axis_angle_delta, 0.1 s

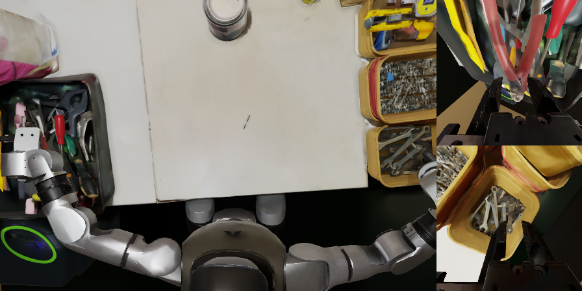R 178 -473 124, 12 -44 -89, -75 -63 21, 24. L 170 497 148, -18 41 -89, -1 -91 -41, 40. Camera 292 -7 874, -9 6 -99, 0 -100 -6

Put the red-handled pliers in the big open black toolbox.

right position: 0.0 0.0 0.0; rotation: 0.56 -0.68 -0.47 0.1; gripper: 2.5
left position: 0.5 -0.3 -1.5; rotation: -0.60 -0.80 0.04 1.3; gripper: 0.0
